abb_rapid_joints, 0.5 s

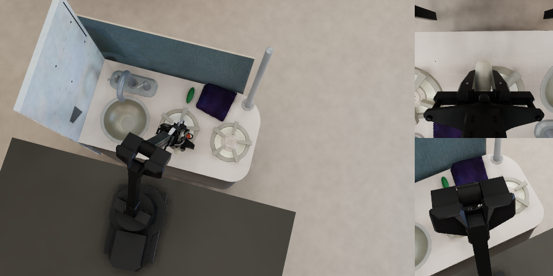R joints -16 21 45 -1 26 -11, 216 -65 65, -7 1 -100, 7 100 0, 23. Camera 39 -179 1296, 17 3 -98, 19 -98 1
MoveAbsJ [-16.1,21.5,45.2,-1.3,25.7,-10.8], vmax, fine, tool0;
g_MoveTo 22.9;

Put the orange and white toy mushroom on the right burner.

MoveAbsJ [-32.3,25.2,35.4,0.0,28.6,-25.9], vmax, fine, tool0;
g_MoveTo 11.1;
